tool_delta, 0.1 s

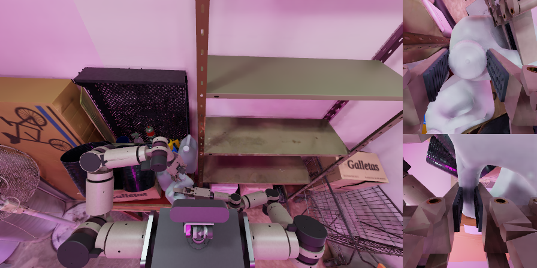R -108 862 300, -99 8 15, 9 99 8, 11. L -79 817 362, 21 98 0, -53 11 -84, 38. Camera 1147, 2 78 62, 100 -3 0

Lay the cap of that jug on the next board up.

R500500500500500500489 L499500498507500456462
